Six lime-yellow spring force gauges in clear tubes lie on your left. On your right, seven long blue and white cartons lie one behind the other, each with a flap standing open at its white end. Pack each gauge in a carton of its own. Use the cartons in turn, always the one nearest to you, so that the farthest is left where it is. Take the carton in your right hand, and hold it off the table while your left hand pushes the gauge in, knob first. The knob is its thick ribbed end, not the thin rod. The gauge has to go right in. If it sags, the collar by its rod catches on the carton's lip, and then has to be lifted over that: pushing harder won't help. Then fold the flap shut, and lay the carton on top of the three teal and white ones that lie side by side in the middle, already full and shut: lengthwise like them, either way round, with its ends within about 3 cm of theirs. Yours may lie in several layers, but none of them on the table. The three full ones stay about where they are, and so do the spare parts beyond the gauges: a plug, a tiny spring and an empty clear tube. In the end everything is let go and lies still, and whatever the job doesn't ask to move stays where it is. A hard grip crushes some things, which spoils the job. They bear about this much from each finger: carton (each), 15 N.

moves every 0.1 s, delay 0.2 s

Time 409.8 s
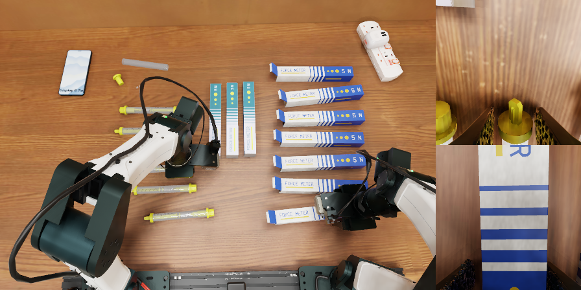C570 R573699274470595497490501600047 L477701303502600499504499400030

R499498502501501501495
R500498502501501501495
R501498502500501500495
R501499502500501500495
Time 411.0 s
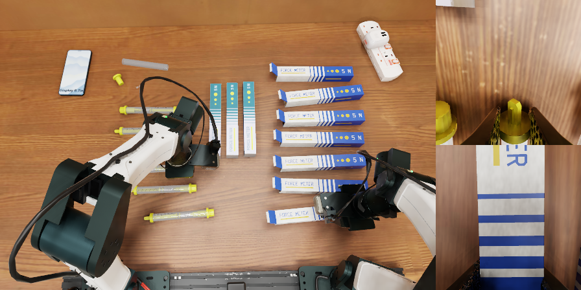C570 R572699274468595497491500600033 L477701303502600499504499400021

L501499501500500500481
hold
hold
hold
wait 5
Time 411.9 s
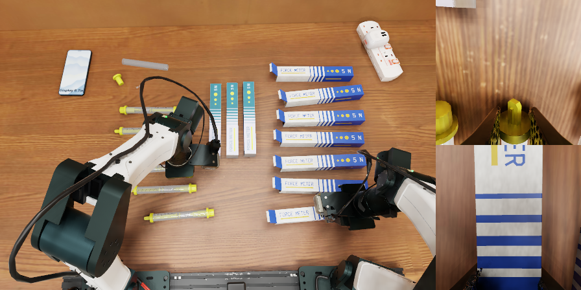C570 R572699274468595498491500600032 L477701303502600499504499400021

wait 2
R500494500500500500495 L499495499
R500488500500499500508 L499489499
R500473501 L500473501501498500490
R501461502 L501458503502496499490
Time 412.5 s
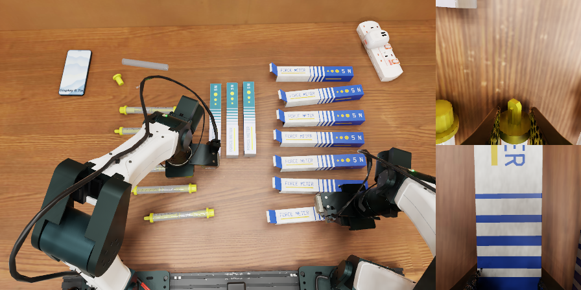C570 R572698274467594496491501600032 L476701302502600497504497400021

R500452505503501499500 L501445506504488498490
R500450506503502498500 L501439509505481498490
R498451508503503499500 L499439508505475498490
R496452508502504499500 L497441508504472497490
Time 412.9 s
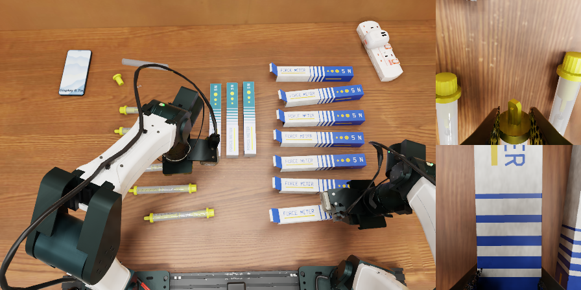C570 R572682274467594496491501600032 L476687301500600494511494401021

R494463508501504499500 L495444507504471497490
R492474508501503499500 L494446507504471497490
R493485505500503500500 L496458505504476497490
R492492504499504500500 L497464505503476496490
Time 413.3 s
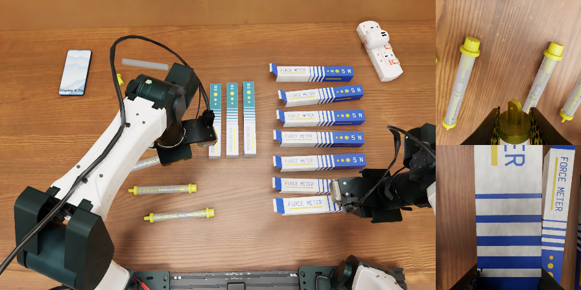C570 R571668277468595499495499600032 L475668303500600494538494408021

R492496504499504500500 L496467503502474496490
R490498505499504500500 L495475504502471495490
R491499506500504500500 L495486504501469495490
R491499508500505500500 L495493501499469496490
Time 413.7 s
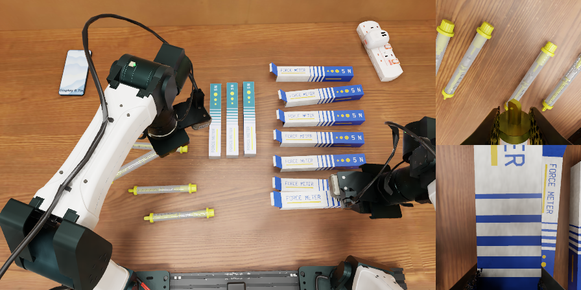C570 R569667277468595499497500600032 L474660305503600496555495417021

R491499508500505500500 L495494501499469496490
R490499508500505500500 L495495502500469496490
R490500508500505501500 L495496502500468495490
R490500508499505501500 L495496502500468495490
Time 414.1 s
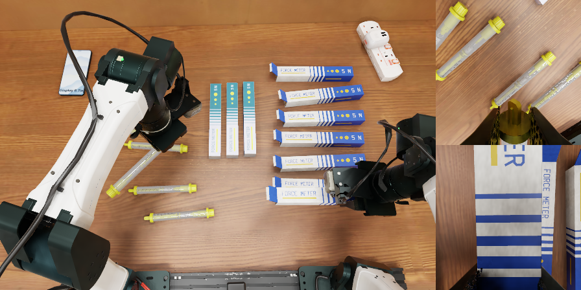C570 R567666279468595501501500600032 L472659306505600496576494436021

R490500508499504501500 L495496501500468495490
R490500508499504500500 L495496501500468495490
R490501508499505500500 L495496501500469495490
R491501508499505500500 L494496500501469495490
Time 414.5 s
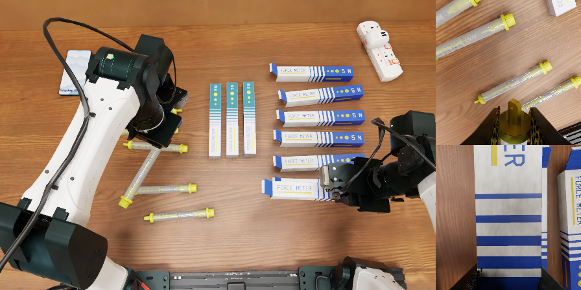C570 R565666281468595502504499600032 L470659308508600497591492460021

R491501508498505501500 L494497499501469496490
R491501508498505501500 L494497498501468496490
R490501509499504501500 L494497497500468495490
R490501508499504500500 L493497498500468495490
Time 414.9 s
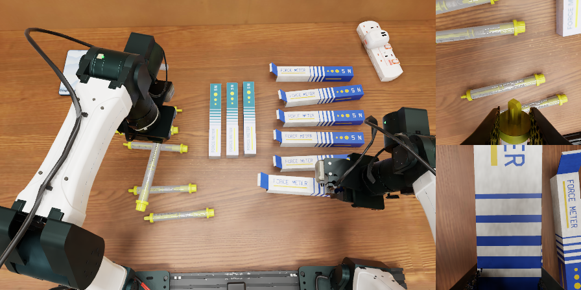C570 R563666283468595504508499600032 L468659309510600500599490487021

R489501508499504500500 L493497498501468495490
R490501508498505500500 L493497498501469495490
R490502508498505500500 L493497497501469495490
R491502508498505500500 L493498497501469496490
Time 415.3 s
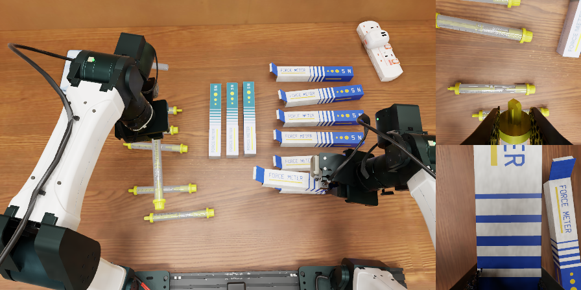C570 R560666285468595505512499599032 L466659311512599505597487520021

R491502508499505500500 L493498497501468496490
R491501508499505500500 L492498497501468496490
R490501508499505500500 L492498498501468496490
R490501508498505500500 L491498498501468496490
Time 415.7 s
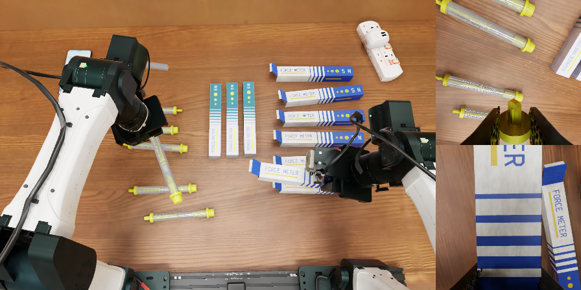C570 R558666287468594507516499599032 L464658312512599509587485546021

R491502508498504500500 L491498498502468496490
R491502508499504500500 L490499497502468497490
R491502508499504500500 L490498497502468497490
R490501508499505500500 L489499498502468498490
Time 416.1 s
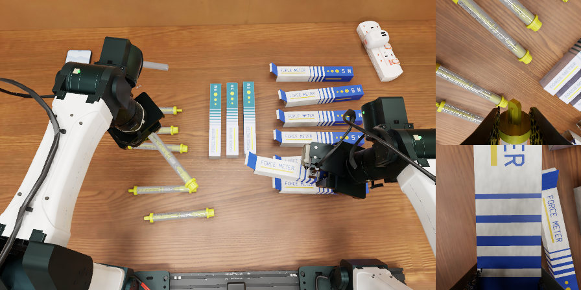C570 R556666289467594507519499598032 L463658313512598514573482566021

R490502508499505500500 L488499498502468498490
R490502508499505499500 L487500498501468499490
R491502508498505499500 L486499498502468499490
R491502508498505499500 L486500499502467499490
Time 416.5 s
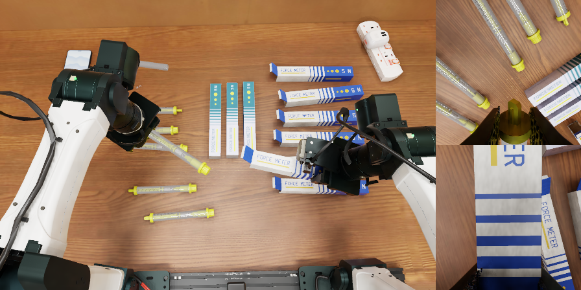C570 R554666291467594509523499597032 L461658313510598518551479583021

R492502509499505499500 L486500498503467500490
R492502508499504499500 L491502498503471501490
R492502508499504498500 L496503498502476503490
R493503507499504498500 L502505498501483504490
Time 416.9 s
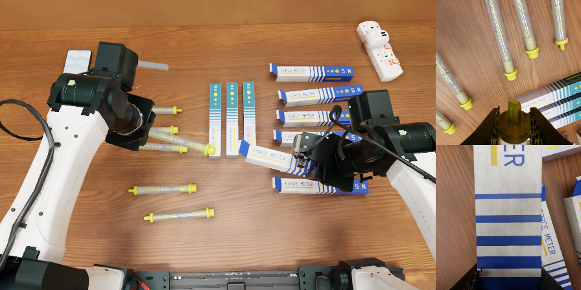C570 R551666293466594509527500596032 L458658314505597522525478594021

R495503506500504498500 L506506499501490504490
R497503505500503498500 L506508500501493504490
R497503504499503498500 L504510500500495505490
R497503503499502498500 L502511499500496504490
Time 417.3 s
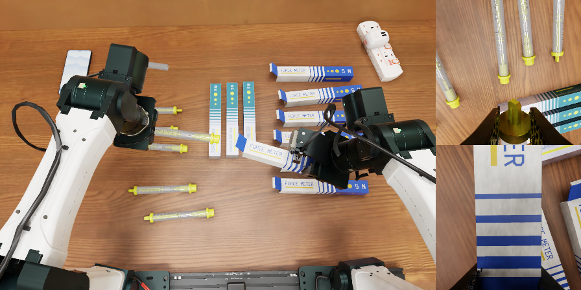C570 R550666294467594511530500595032 L461658315500597524515476596021

R497503504 L502511499499497504490
R497502504 L502510498499497504490
R497502504 L504511498499498504490
R497503504 L501509499499498504490
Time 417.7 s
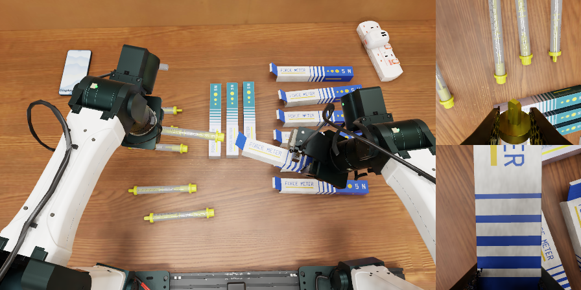C570 R550666294467594510531501595032 L463660315497597524514476596021

R498503504 L499507499500498503490
R498503503 L497506499500498503490
R498503503 L497505498
R499502502 L497505498
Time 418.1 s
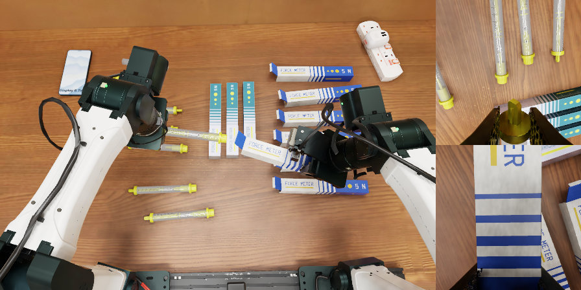C570 R549666295467594510531500595032 L464661316495597524514477596021

L497505498
L498505497
L499503498
hold
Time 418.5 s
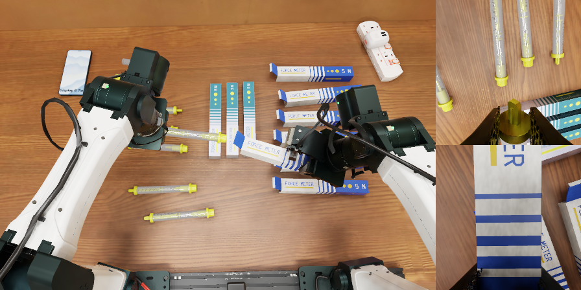C570 R549666295468594510532500595032 L463662315493597523514478597021

hold
hold
hold
hold
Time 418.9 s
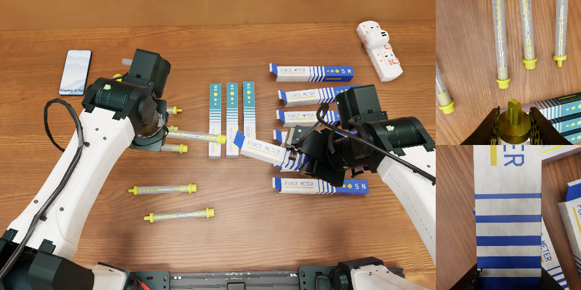C570 R549666295469594510532500595032 L463662315493597523514478597021

hold
L503499499
L506499498
L508499498
L508499498501500500490
L507499498
L507499498501500501490
L507498498
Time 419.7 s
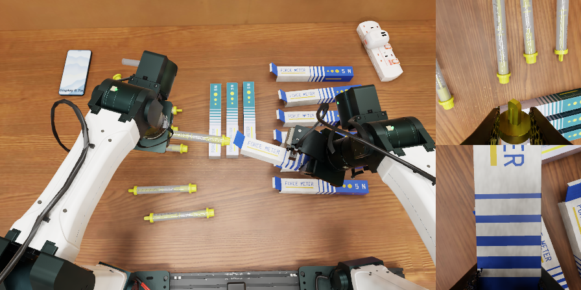C570 R549666295469594510532500595032 L466662314493597524515477596021

L508498498502499502490
L507498498
L507498498
L504498498
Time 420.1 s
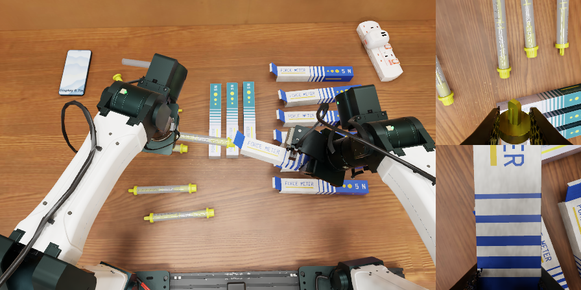C570 R549666295469594510532500595032 L469662314492596525516477596021

L505498498502499501490
L506498498
L506497498
L506497498502499501490
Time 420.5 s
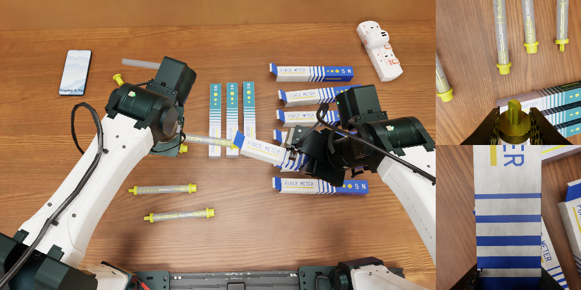C570 R549666295469594510532500595032 L472662313491596526516476596021

L505497498
L505496498503497503490
L504494499505496505490
L504493500506495506490
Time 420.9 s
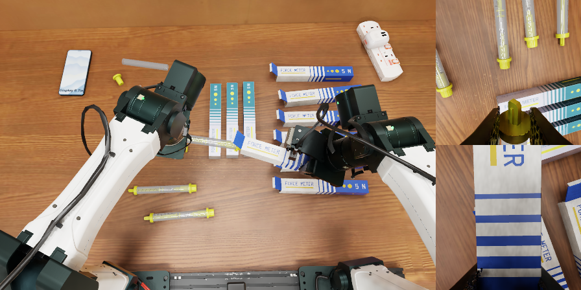C570 R549666295469594510532500595032 L474662312489596527516475595021

L502493501507495506490
L503493500506496505490
L503494500505497504490
L503495500504497503490
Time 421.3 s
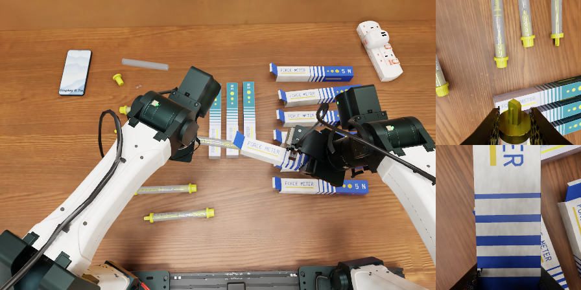C570 R549666295469594510532500595032 L476661311483593532515471594021

L504495499503498502490
L505496498503499501490
L506496498
L503497499
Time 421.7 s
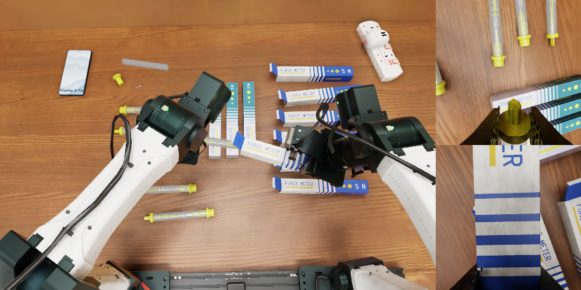C570 R549666295469594511532500595032 L479660311481592535515468593021

L500497500
L499497501
L499497501
L499497501
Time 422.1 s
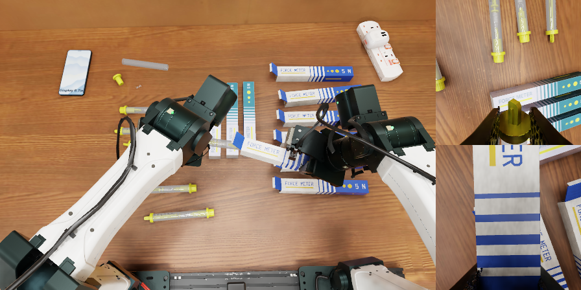C570 R549666295469594511532500595032 L479660310481591535515467593021

L499497501
L499497501
L499497501
L499497501
L499497502
L499497502
L500497502
L500497501
L500497502
L500497502
L500498501
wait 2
L505502504499505498508
L510505508498509496500
L519509509497513492500
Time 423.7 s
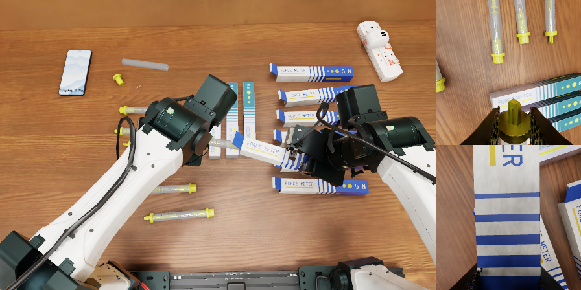C570 R549666296468594511532500595032 L479659310480591535515467593021

L526514507494515489500
L533518504492515487500
L539522502491515487500
L541522499492514488500
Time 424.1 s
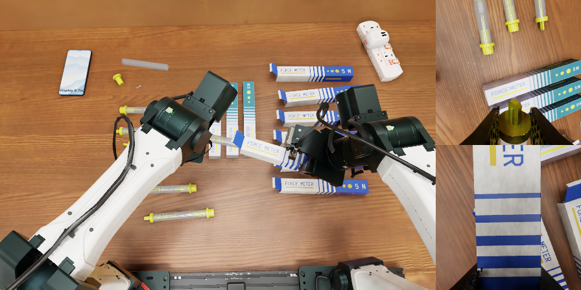C570 R549666296468594511532500595032 L485660314490592538523465591021

L543519496493513489500
L538515494495510491500
L533513492496508493500
L522512493495506495500
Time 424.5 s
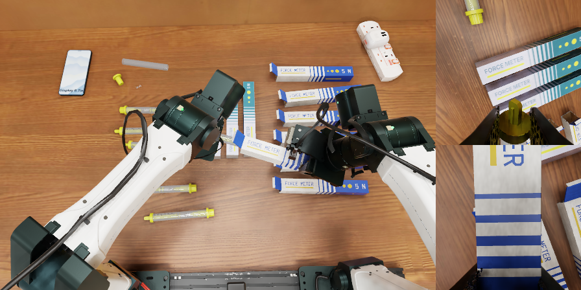C570 R549666296468594511532500595032 L494664315502593536528465589021

L515513494495504497500
L511513495494504497523
L509512496494504496523
L506512496492506491512
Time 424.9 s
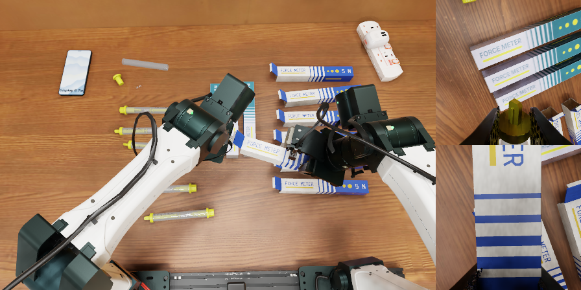C570 R549666296468594511531500595032 L498664314504593536528464589031

L503513496490509486500
L496514495488510483500
L492515492487511481500
L496511489488513479500
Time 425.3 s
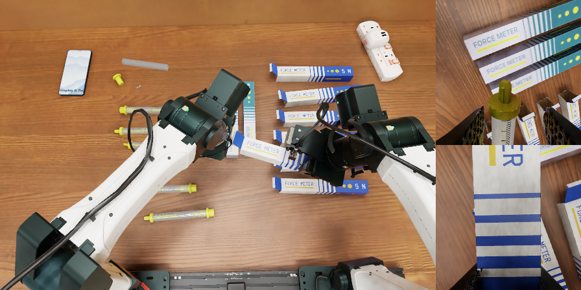C570 R549666296468594511531500595032 L497666316517594531526465590043

L500506488489514478500
L502504487490514477500
L502504487490513476500
L501505487490513476500
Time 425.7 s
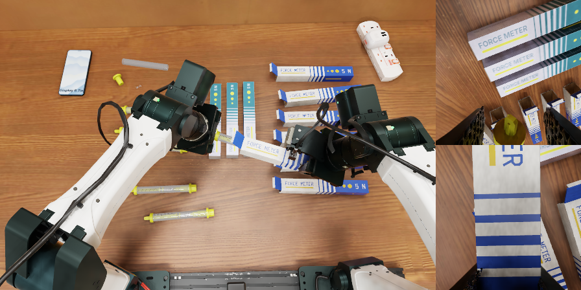C570 R549666296468594511531500595032 L495668317534591522526468591043

L501505487490513475500
L502506488490513475500
L502510487489512475500
L502510487488512475495
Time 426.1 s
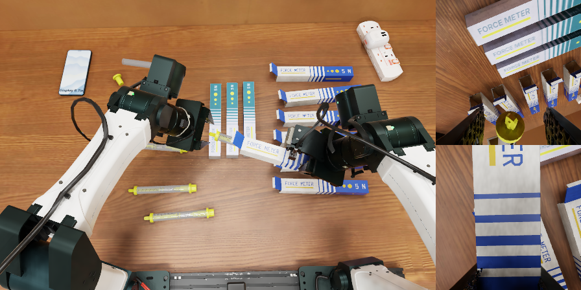C570 R549666296468594511531500595032 L494667317554583514525468592043

L501508486488511474495
L501505488489511473500
L501501492491510473500
L502497495494509472500
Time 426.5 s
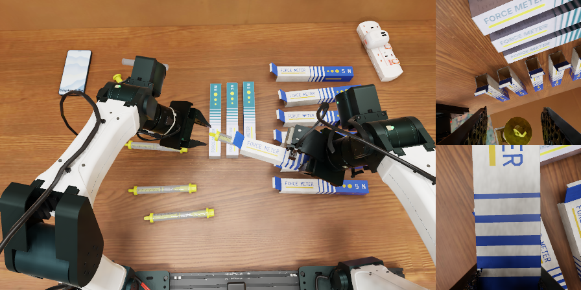C570 R549666296468594511531500595032 L492671315570571500526475593039

L501493500496507471500
L502492501498506473500
L503493503501505476500
L507493503504504482500
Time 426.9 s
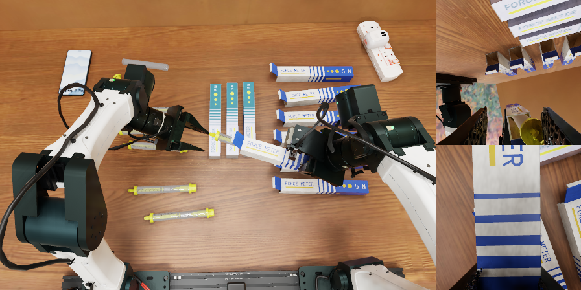C570 R549666296468594511531500595032 L491672312583555487527481594039

L509493503506503486500
L510493502505503490500
L510495501503502492500
L508497500502502493500
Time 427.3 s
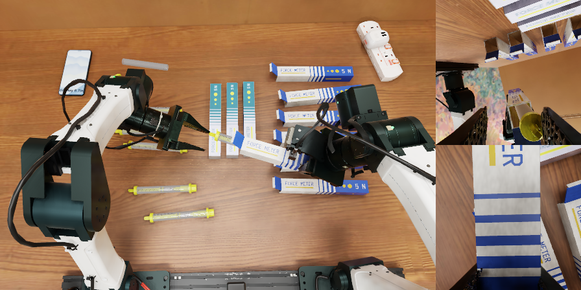C570 R549666296468594511531500595032 L493671313587547485529475592039

L507498499500501493500
L506498500500501493500
L505498500500500493500
L505499500500500493500
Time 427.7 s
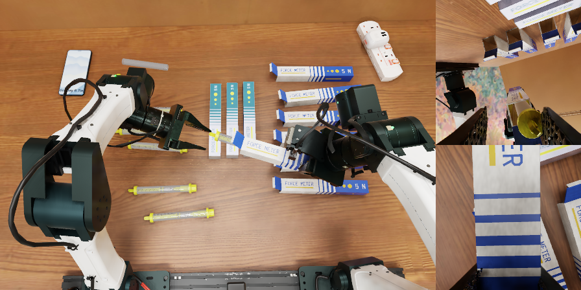C570 R549666296468594511531500595032 L494671313587546485530473592039

L504499499499500495500
L503500498499500496500
L502501499
L501501498
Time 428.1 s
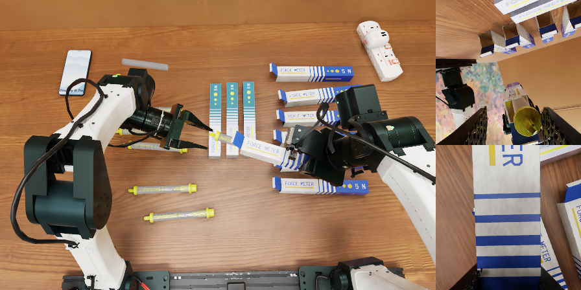C570 R549666296468594511531500595032 L495670313589542485529472591039

L500502498
L499503497
L499503498
L499502498
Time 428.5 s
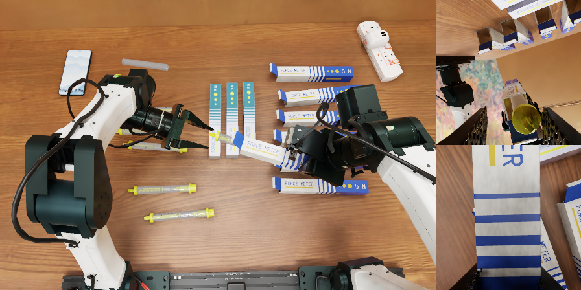C570 R549666296468594511531500595032 L495670313590541485528472592039

hold
hold
hold
hold
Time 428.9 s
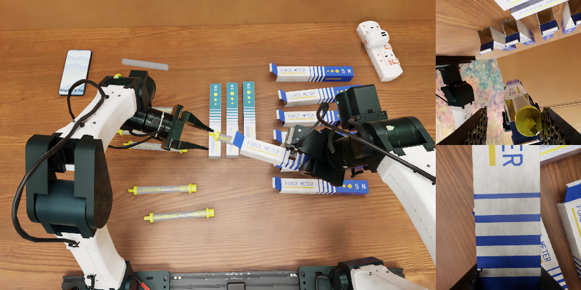C570 R549666296468594511531500595032 L495670313590541484528472592039

L501498502502500499483
L502496504505500497483
L502494506506500495492
L503491506506500493500
L503490507507500493500
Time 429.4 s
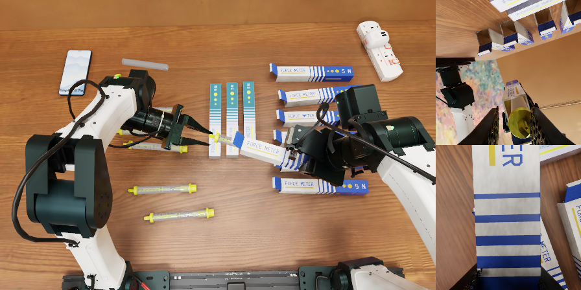C570 R549666296468594511531500595032 L495670314591540486528469591023

L502492506506500494500
L502494503503500496492
L502495502501500497492
L502496502500499498488
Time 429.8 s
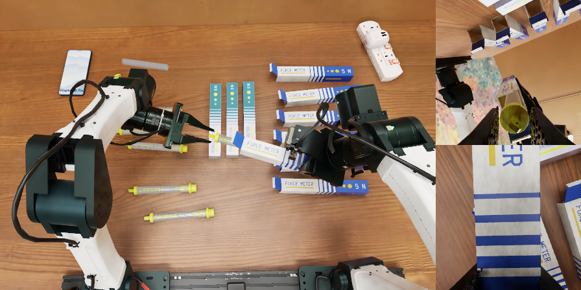C570 R549666296468594511531500595032 L496668315592536487527463589017

L502497502500499499492
L502497501
L502497500
L504496498496500499500
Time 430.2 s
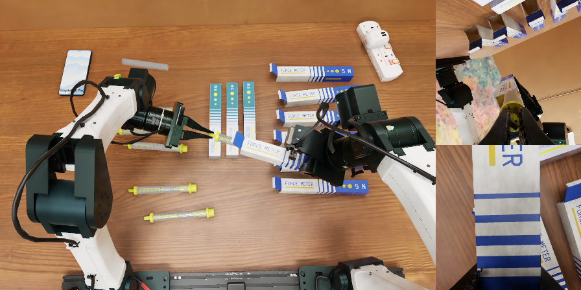C570 R549666296469594511531500595032 L496668315593535488526461588007

L507495497494500499500
L509495497494500499500
L508495498494500499500
L507495498494499499500
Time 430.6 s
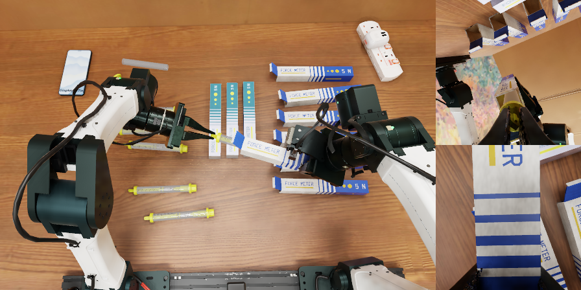C570 R549666296469594511532500595032 L498668314593535486527464589007

L507495498493499499500
L508494497492499499500
L508495497493499499500
L508495498493499499500
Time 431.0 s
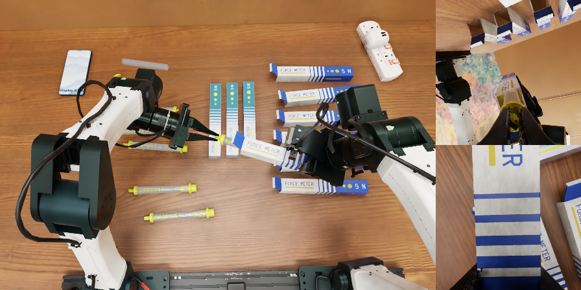C570 R549666296469594511531500595032 L500668313592535484527469591007

L508494497493499499500
L508494496492500500500
L507494497493500499500
L508494498494499499500
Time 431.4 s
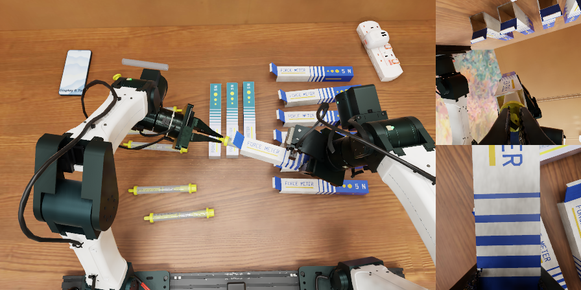C570 R549666296468594511531500595032 L502668312592535482528475593007

L508494498493499499500
L509493497491499499500
L508493497492499499500
L508493498493499499500
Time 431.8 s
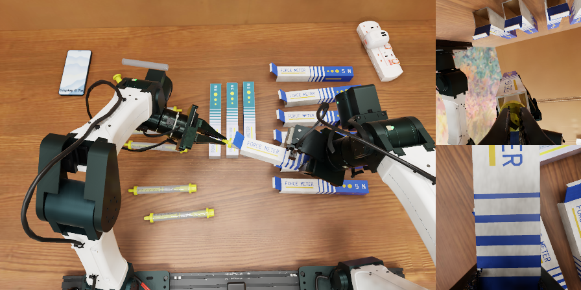C570 R549666296468594511531500595032 L505668310592534479528482594007

L508493498492499499500
L509493497491499499500
L508493498493499499500
L508493499493499499500
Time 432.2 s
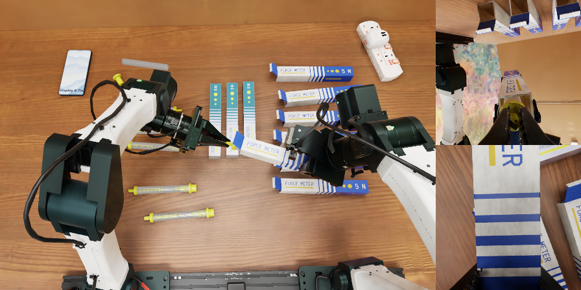C570 R549666296468594511531500595032 L507668309591534477528489595007

L509493499493499499500
L509494499493499499500
L509493501495499498500
L508493503497499498500
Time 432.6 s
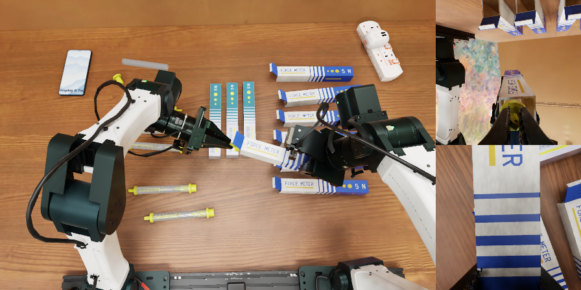C570 R549666296468594511531500595032 L509668308591534475528494596007

L508492503498499497500
L507492503498499497500
L508492501496499498500
L509493498493499499500
